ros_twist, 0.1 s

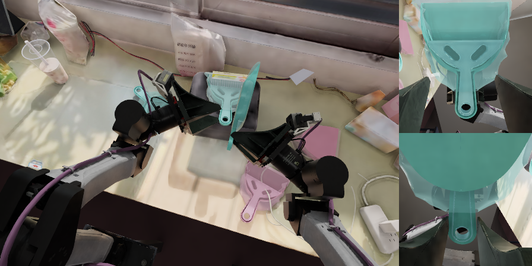R 328 -12 235, 48 87 8, 17 -1 -99, 35. L 372 57 239, 63 -77 10, -17 -1 98, 82. Camera 101 14 702, 41 12 -90, 28 -96 0

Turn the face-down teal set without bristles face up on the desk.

right_twist: {linear: {x: 0.000, y: 0.000, z: 0.000}, angular: {x: 0.00, y: 0.00, z: 0.00}}
right_gripper: {position: 0.000}
left_twist: {linear: {x: 0.000, y: 0.000, z: 0.000}, angular: {x: 0.00, y: 0.00, z: 0.00}}
left_gripper: {position: 0.082}
